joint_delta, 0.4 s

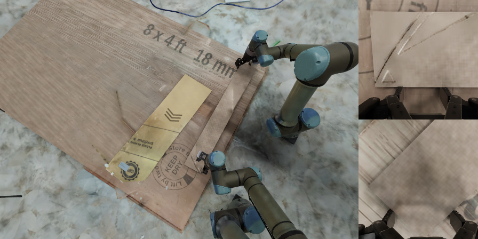R joints 48 -69 120 -141 -90 0, 458 -541 4, 0 0 -100, 66 76 0, 87. L joints 44 -96 146 -141 -90 131, 306 184 13, 0 1 -100, 7 -100 -1, 61. Camera 413 340 1212, 16 -23 -96, -82 -57 0

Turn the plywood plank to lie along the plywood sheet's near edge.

R498496505499500503499 L505500500496499509501
